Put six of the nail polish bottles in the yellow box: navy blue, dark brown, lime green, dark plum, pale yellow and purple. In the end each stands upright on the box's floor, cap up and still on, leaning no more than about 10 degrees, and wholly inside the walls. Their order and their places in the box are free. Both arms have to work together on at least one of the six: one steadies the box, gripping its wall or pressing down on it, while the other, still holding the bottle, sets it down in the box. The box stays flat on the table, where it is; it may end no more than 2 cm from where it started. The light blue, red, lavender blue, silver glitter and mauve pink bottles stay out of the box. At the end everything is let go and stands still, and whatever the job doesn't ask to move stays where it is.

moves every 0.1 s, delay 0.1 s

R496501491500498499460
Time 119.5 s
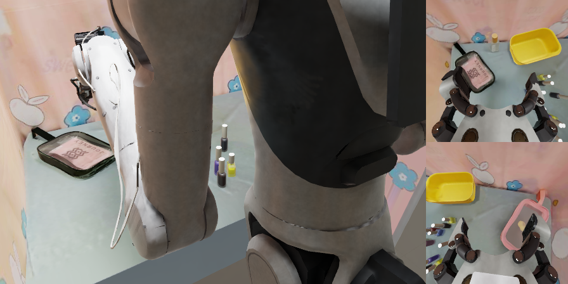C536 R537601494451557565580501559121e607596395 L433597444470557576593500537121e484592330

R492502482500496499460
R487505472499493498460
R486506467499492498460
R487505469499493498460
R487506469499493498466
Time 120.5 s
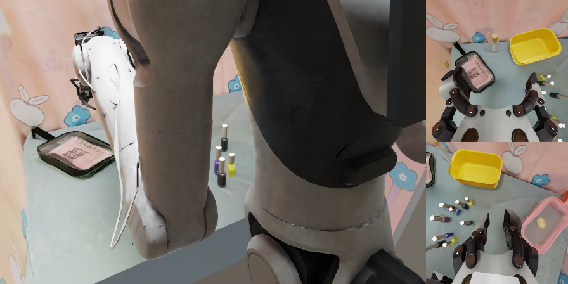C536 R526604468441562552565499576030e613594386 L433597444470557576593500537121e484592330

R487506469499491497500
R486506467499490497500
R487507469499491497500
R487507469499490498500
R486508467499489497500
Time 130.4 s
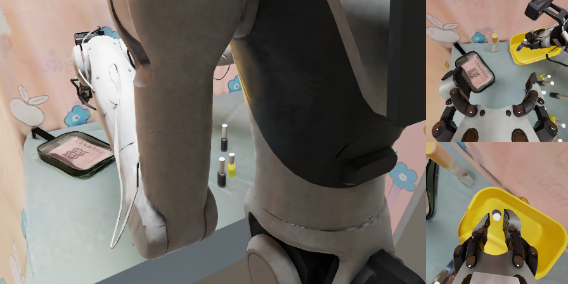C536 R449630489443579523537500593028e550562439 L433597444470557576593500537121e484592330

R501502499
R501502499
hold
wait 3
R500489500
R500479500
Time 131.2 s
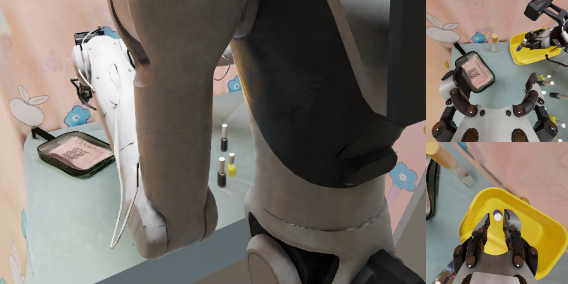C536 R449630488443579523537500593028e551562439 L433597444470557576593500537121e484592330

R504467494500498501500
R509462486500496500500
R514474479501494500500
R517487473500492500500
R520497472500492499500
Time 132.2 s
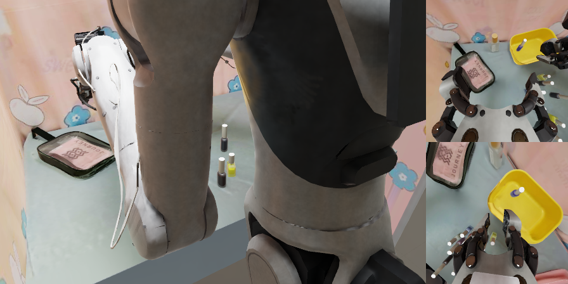C536 R464615467443581511517499599028e572577440 L433597444470557576593500537121e484592330

R519500471500491499500
R520501471500492499500
R521501471500492499500
R520501471500492499500
R519501472500491499500e520501504
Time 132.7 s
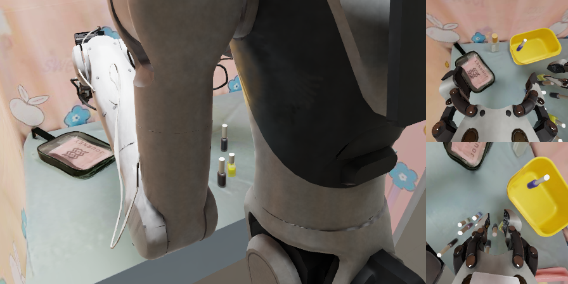C536 R475615453443582503502498600028e582582438 L433597444470557576593500537121e484592330

R520501470500491498500e521499507
R520501474501492498500
R519499473500492499500
R521501470500491499500
R520501471500491499500e518496507
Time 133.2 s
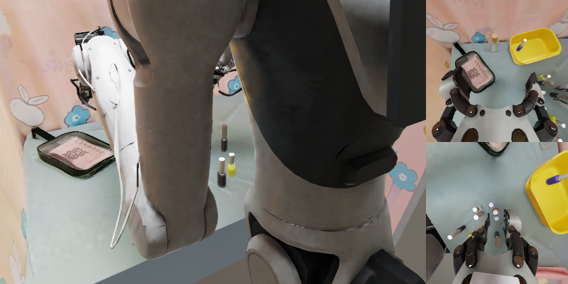C536 R485615438446584495487498599028e591583439 L433597444470557576593500537121e484592330

R520501471500491498500e517493510
R521500474501492498500
R519500474500492499500
R520502471500492499500
R521503470500491498500e514492509
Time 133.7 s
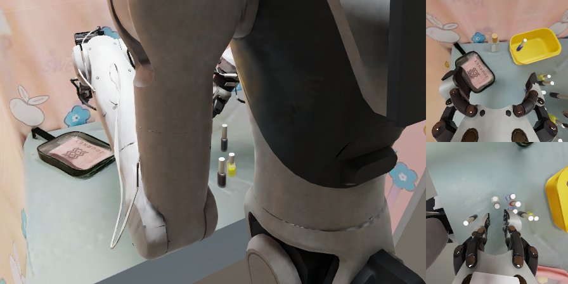C536 R495615424449585487473499596028e599582441 L433597444470557576593500537121e484592330

R520503471500491498500e512489512
R518504477501492499500
R515504478501493499500
R514505480500494499500
R511504484500495500500e506493507
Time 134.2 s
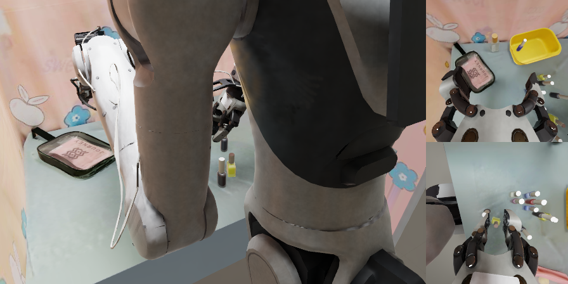C536 R504617411454586480460499592028e604580443 L433597444470557576593500537121e484592330

R509503488500497500500e504490510
R506504494501498499500
R504505495500498499500
R503506496
R503506496500498500500
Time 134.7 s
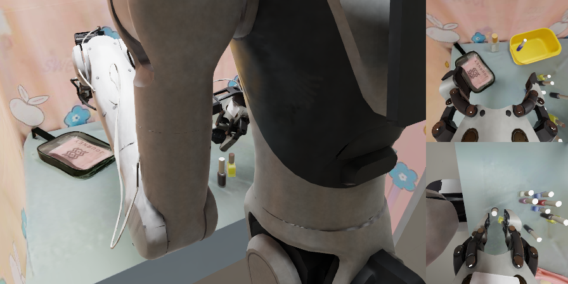C536 R508619406455587478456500590028e606578445 L433597444470557576593500537121e484592330

R503506495e501493507
R503506496e500492508
R503505499
R501502500
hold
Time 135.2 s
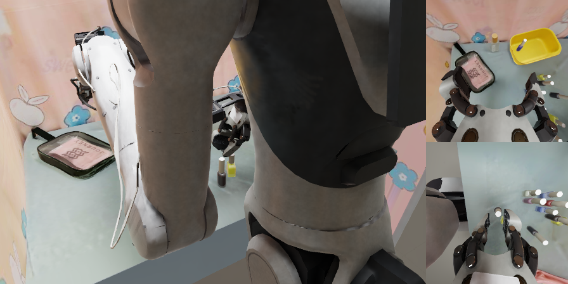C536 R509622404456587477454500589028e607576446 L433597444470557576593500537121e484592330

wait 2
R499505502500499500500
R499511504
R500517504
R501520501
R502517499
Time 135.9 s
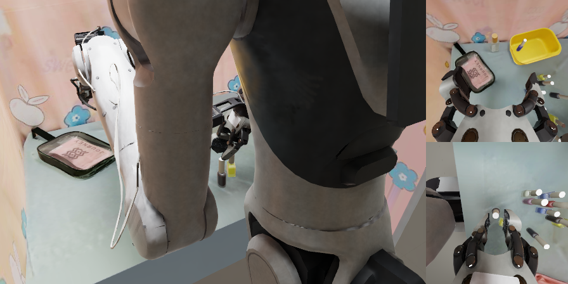C536 R509626406456587477453500588028e607576446 L433597444470557576593500537121e484592330

R502512499
R501506500500500500472
R501503499500500500472
R501502499500500500484
R501501499500500500487
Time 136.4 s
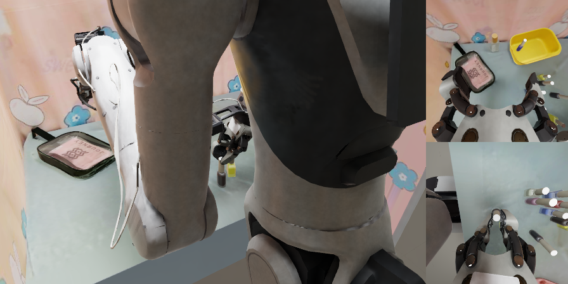C536 R509630405456587477454500589015e608577445 L433597444470557576593500537121e484592330

R501501500500499500487
R501501500500500499487
R501494500
R501487500
R498471501
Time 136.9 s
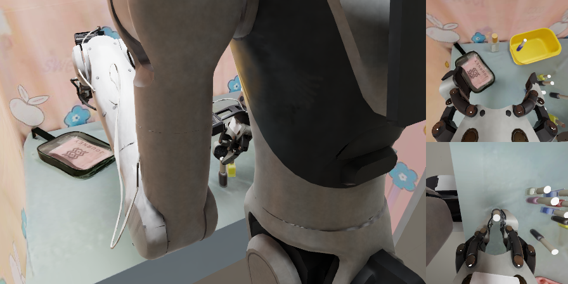C536 R510629405457587477454500589015e608577445 L433597444470557576593500537121e484592330

R496461503
R492462507500501502490
R490469510500502502490
R493483508
R496493503e496493507
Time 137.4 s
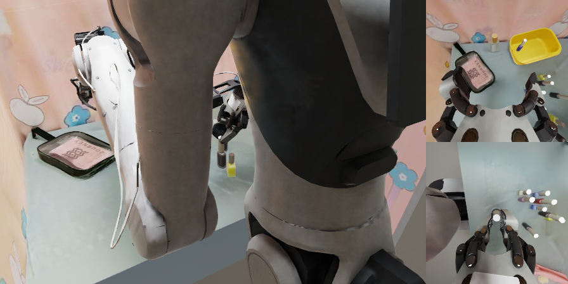C536 R508614408456587478455501589015e605574449 L433597444470557576593500537121e484592330

R499498499e498494505
hold
hold
hold
R495493507500502500490
R490486515500504500490
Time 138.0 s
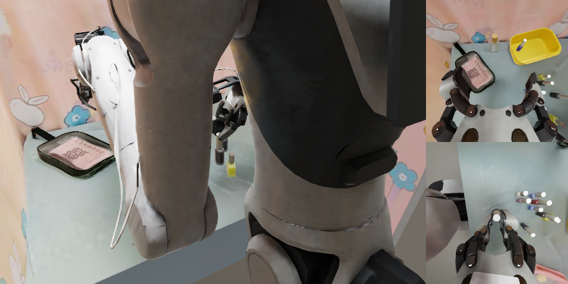C536 R507613408456587478456501590015e604572451 L433597444470557576593500537121e484592330

R482483524501506501490
R479484528501507501490e486485514
R480486528500507501490e487482515
R479489531501507501490
R478493531501508500490
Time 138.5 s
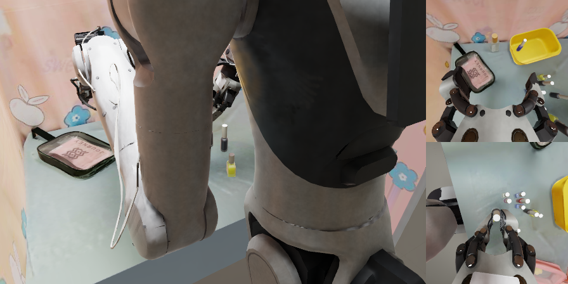C536 R499606419454587483466500594015e599567455 L433597444470557576593500537121e484592330

R478494530500508500490
R479495530500508500490e487488508
R478497531500508501490e487487508
R479498531501507501490
R480499530501508500490
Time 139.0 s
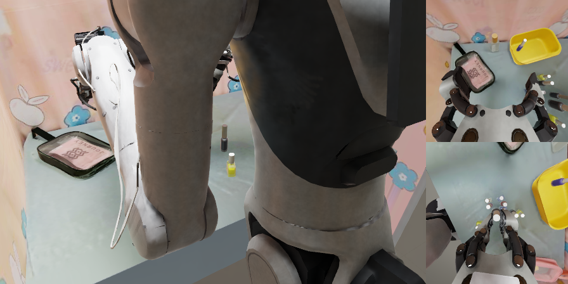C536 R489605435451587490480500598015e592563458 L433597444470557576593500537121e484592330

R478498529500508500490
R478497529500508500490
R478498530500508501490
R477498530500508501490
R479499529500507500490e481490502
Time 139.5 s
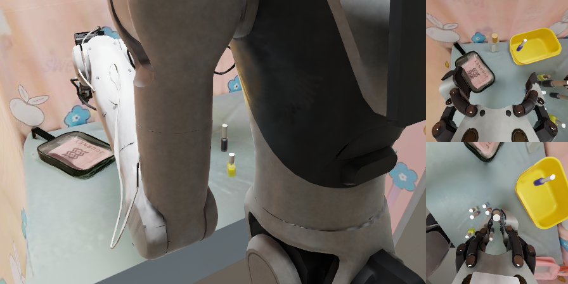C536 R479605449451587497494500600015e585561458 L433597444470557576593500537121e484592330

R478499529500507500490e480489501
R478501531501508500490
R479502528500508500490
R479504527500507500490
R478505529500507501490
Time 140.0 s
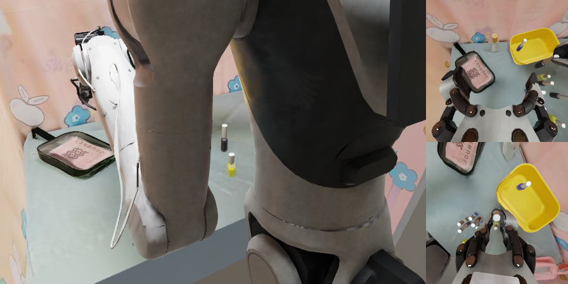C536 R468606464451587504508500600015e575557458 L433597444470557576593500537121e484592330

R479506528500507501490
R482514524500507500490
R483521521500506500490
R485523517500504500490
R492525508
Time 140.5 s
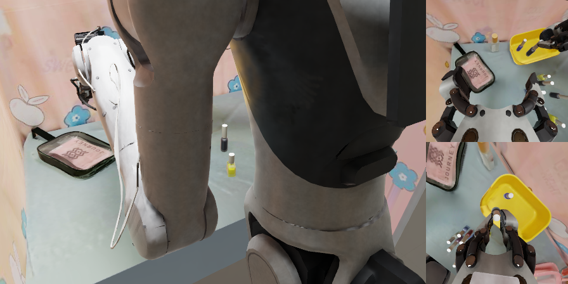C536 R459613478451587510520500598015e564555454 L433597444470557576593500537121e484592330

R498525501
R500525498
R500521498
R500516498
R500510498
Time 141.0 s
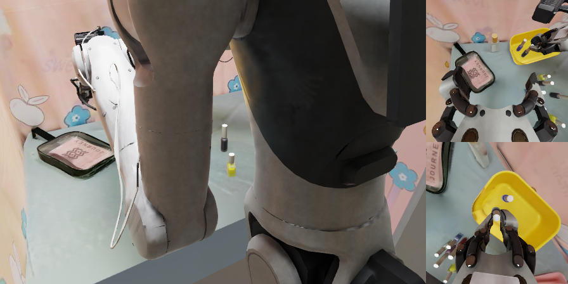C536 R457623479451586511521500598015e560557451 L433597444470557576593500537121e484592330

R500509498
R499509498
R499509497
R500509498
R500509498
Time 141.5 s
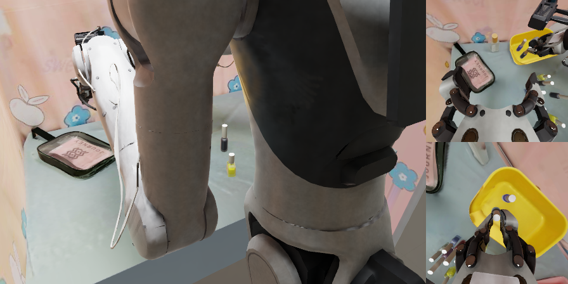C536 R457627479451587511521500598015e559558449 L433597444470557576593500537121e484592330

R500509498
R499505498500500500516
R500503498500500500516
R501503498500500499512
R500502498
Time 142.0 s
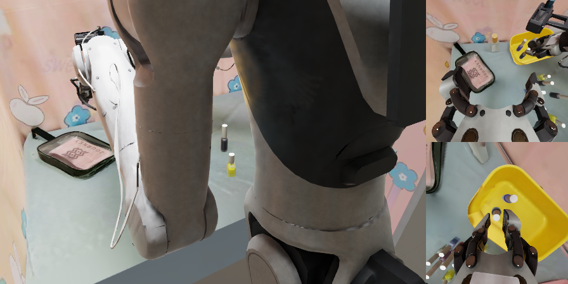C536 R457630479451586511521500598027e558559449 L433597444470557576593500537121e484592330

hold
hold
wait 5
R501490500
R501480499
R511471492500504501500
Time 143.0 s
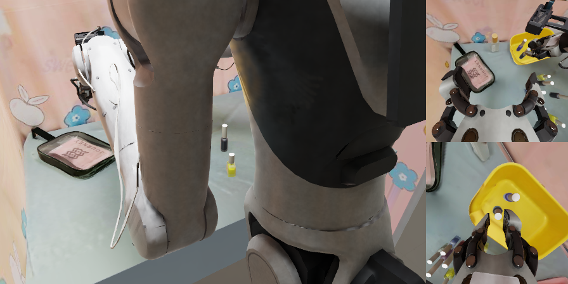C536 R458628478452587511521499598028e560559449 L433597444470557576593500537121e484592330

R523468484500507501500
R529480478499507501500
R529491477499507501500
R527497479500506501500
R527499479500507501500
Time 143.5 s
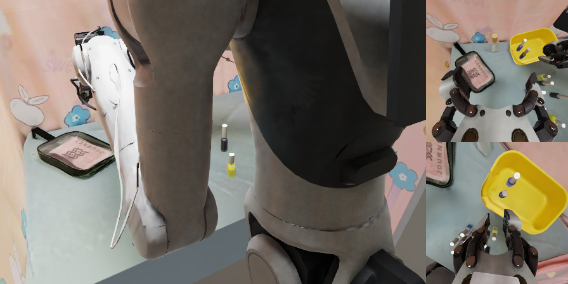C536 R468618469453587517534500594028e574562454 L433597444470557576593500537121e484592330

R529501478500508500500e526516497
R527503479500506499500e523514496
R524503479499506500500
R522503483499506501500
R519504484499504500500
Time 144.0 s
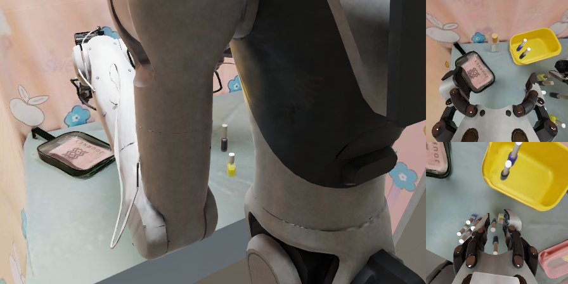C536 R480617459455586523546500589028e585568454 L433597444470557576593500537121e484592330

R516504488500503499500
R512502491500503500500
R510504493
R508506495
R507506496500502500500
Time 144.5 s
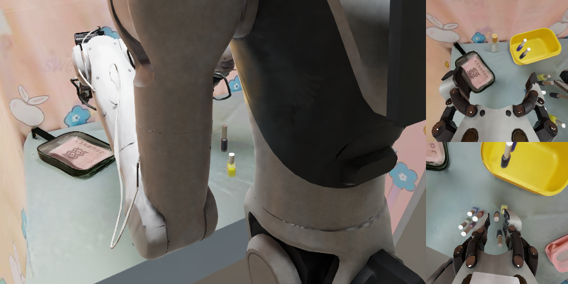C536 R486619454457587525550500586028e590570453 L433597444470557576593500537121e484592330

R506505496
R506505495
R506505496500501500500
R505503498
R502502499e501506495
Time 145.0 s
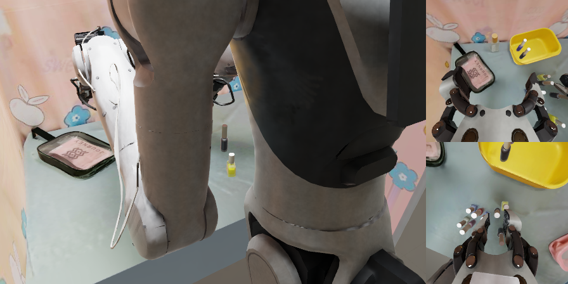C536 R488621451457587526553500585028e592571452 L433597444470557576593500537121e484592330

Re500505495
hold
hold
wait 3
R501506499
R502512499
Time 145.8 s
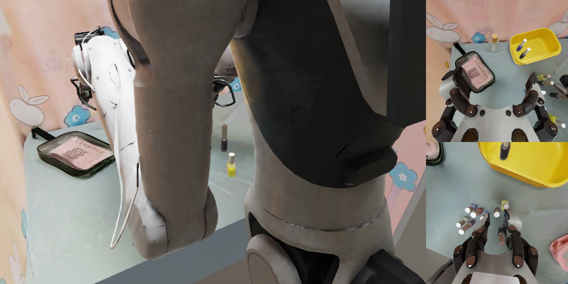C536 R488622451457587526553500585028e593573450 L433597444470557576593500537121e484592330

R503517499
R502520500
R502517500
R502513499e500511489
R500506499500500499472e500509491
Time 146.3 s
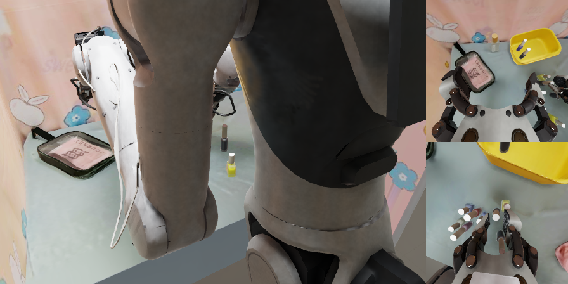C536 R489629452457586527553500585028e594576448 L433597444470557576593500537121e484592330

R500503498499501499472
R499499499500501500484
R500499500500500501487
R500500500500500501487
R501500501500500500487
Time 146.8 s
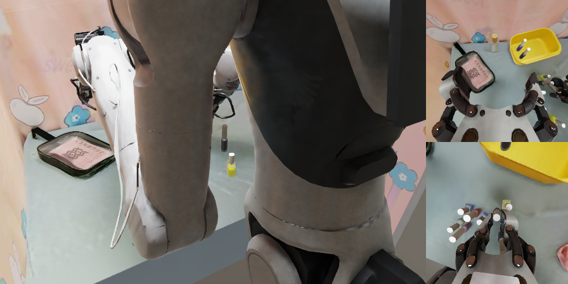C536 R489630451458587526553500585015e593578446 L433597444470557576593500537121e484592330

R501490501
R501481501
R499464503
R499453504
R497452505
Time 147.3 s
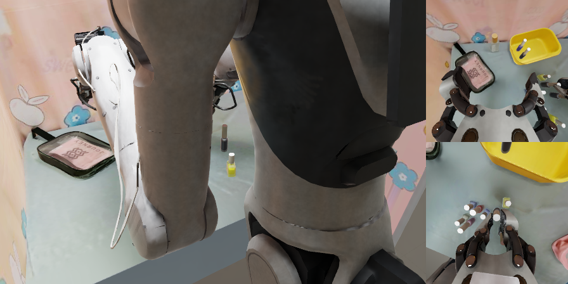C536 R490622450459588525553501585015e593575448 L433597444470557576593500537121e484592330

R498458504
R499476503
R499490503
R500499502
hold
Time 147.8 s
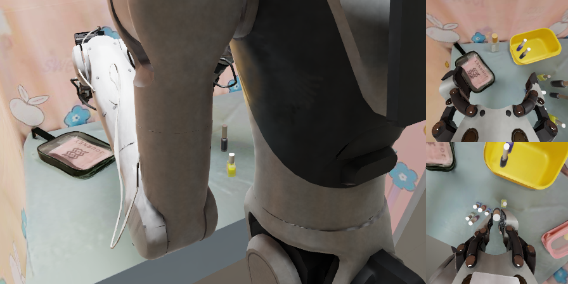C536 R489608451458587526553500585015e590569453 L433597444470557576593500537121e484592330

hold
R497491506
R493482512500502500490
R485481522501503501490
R480485528501503501490
R479489529500503500490e482484508
R478492529500504501490e481483507
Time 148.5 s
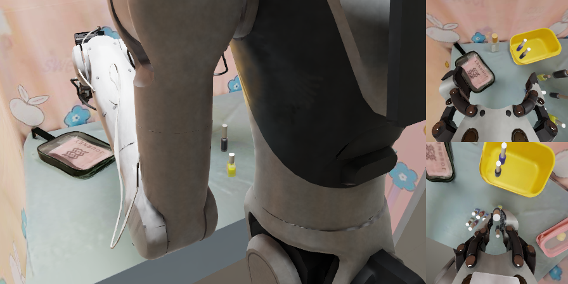C536 R483603460459587527556500583015e585566455 L433597444470557576593500537121e484592330

R478494532501504500490
R480497530501503500490
R479498530501503501490
R479500530500504500490
R479501529500504500490
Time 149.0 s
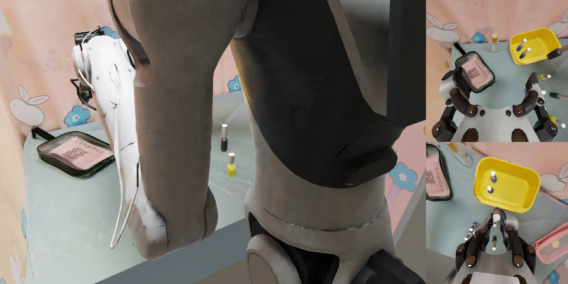C536 R473602475461587530561500580015e575560456 L433597444470557576593500537121e484592330

R478505527500503500490
R479511526500503500490e476490495
R481513525500504500490e476490493
R485519522
R487526517500502500490
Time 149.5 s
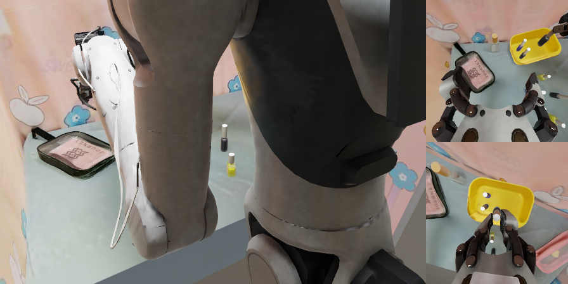C536 R463607489462587533565499576015e564556453 L433597444470557576593500537121e484592330

R489529515
R493530508499502500490
R496527503
R497523500
R498519500
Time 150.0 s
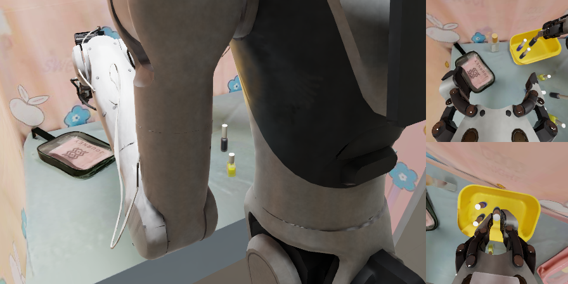C536 R459620495463586534567500574015e555556448 L433597444470557576593500537121e484592330

R498515500
R499509499
R499507499
R499507500
R500508499
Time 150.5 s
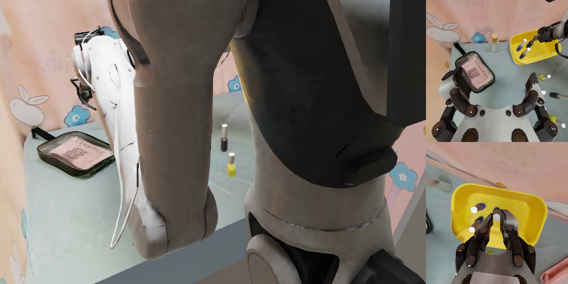C536 R459626496463587534567500574015e552557445 L433597444470557576593500537121e484592330

R500508499
R499508499
R499508499
R499504498499500500515
R499501498499500500515
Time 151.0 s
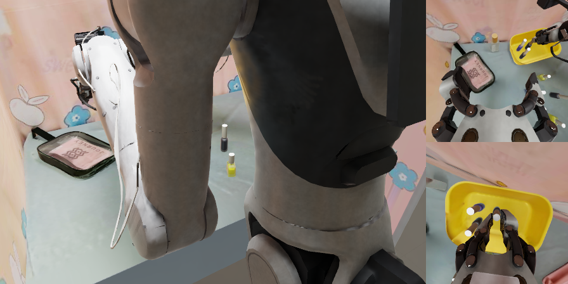C536 R459630496463587534567500574016e550557443 L433597444470557576593500537121e484592330

R500501499500500500512
hold
hold
hold
hold
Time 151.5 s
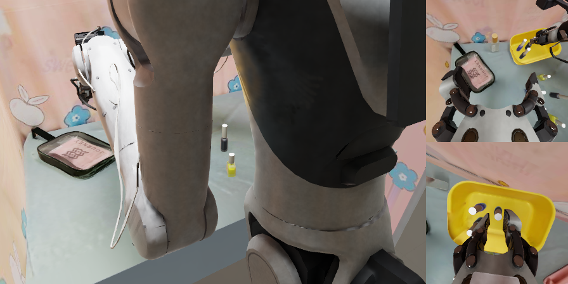C536 R458630495463587533567500574028e551557444 L433597444470557576593500537121e484592330

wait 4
R502490498
R503479496500499500500
R513473485500495500500
R523471475500492500500
R526482472500491501500
R526492474501491501500
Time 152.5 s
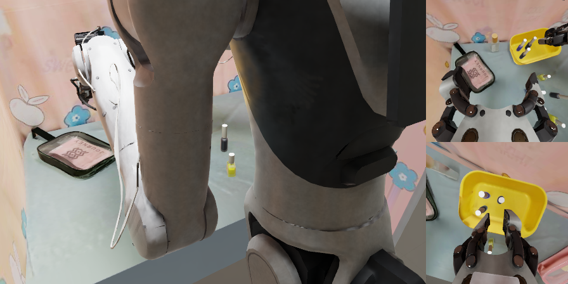C536 R464619487461587530562501579028e564561450 L433597444470557576593500537121e484592330

R525497475500492500500
R524499475500493499500
R524500474500493500500
R523502473500493500500e528512499
R523504476500493499500e526511498
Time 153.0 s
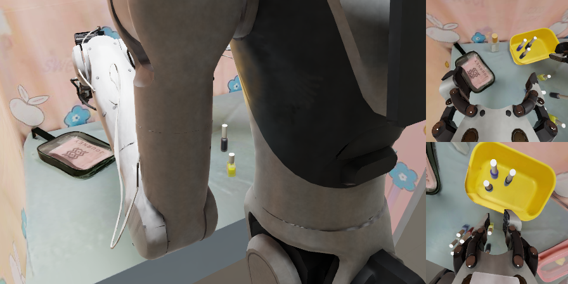C536 R477617474457587525550500586028e581566454 L433597444470557576593500537121e484592330

R519503477499494500500
R517502482500495500500
R514503486500496500500
R511503489500496500500
R508504491500497500500
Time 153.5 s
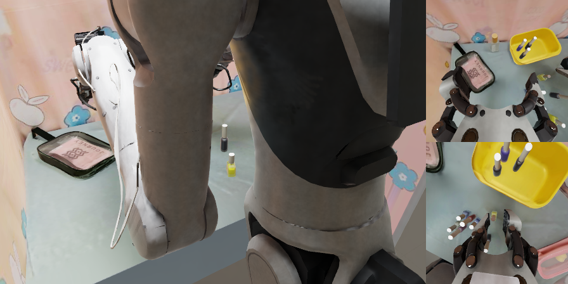C536 R485618464454587521542500591029e591569453 L433597444470557576593500537121e484592330

R506505493
R506505494500498499500
R505504494
R504504495
R504505494500498500500
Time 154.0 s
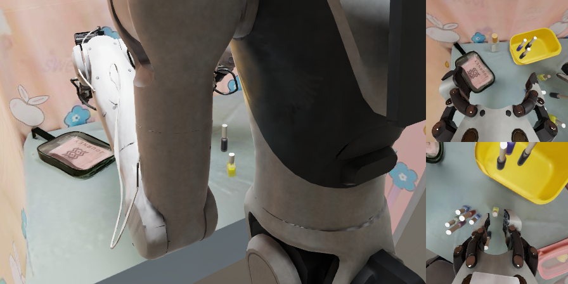C536 R488620461454587520539500592029e594570453 L433597444470557576593500537121e484592330

R504504496
R503502498
hold
hold
hold
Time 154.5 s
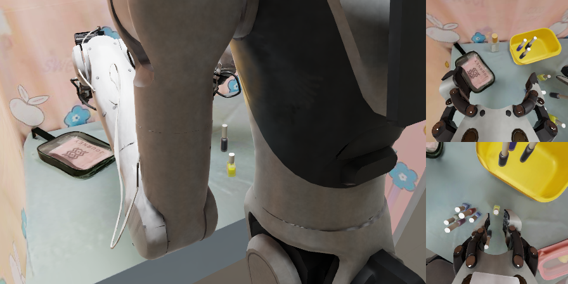C536 R489621460454587519538500593029e596571452 L433597444470557576593500537121e484592330

R500506499
R501512498
R501522498
R501527499
R501526498
R500522497
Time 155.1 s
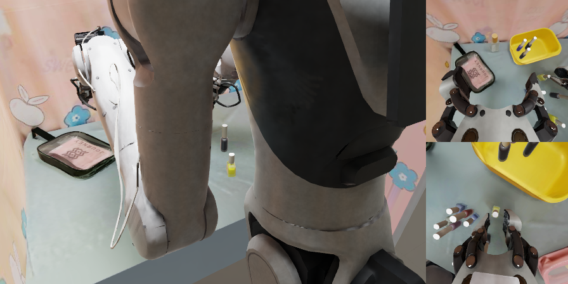C536 R490630460454586520538499593029e596573450 L433597444470557576593500537121e484592330

R499515498
R500510498
R499505499499500500472
R499502499499500500472
R499500499500500500484
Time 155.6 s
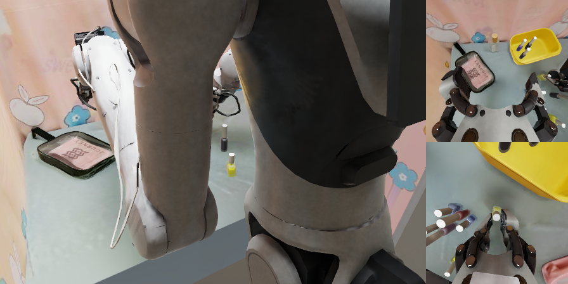C536 R490636460454587519538500593016e596575449 L433597444470557576593500537121e484592330

R499500499500500500487
R499500499500500500487
R499500499499500500487
R499493499
R499486499
R497472501
R497462504
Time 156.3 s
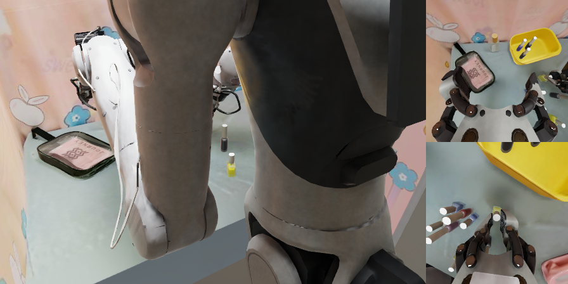C536 R490633458455587518538501593015e596574449 L433597444470557576593500537121e484592330

R493463508
R491469511e493494505
R494482507e495498501
R495492502
R498498500
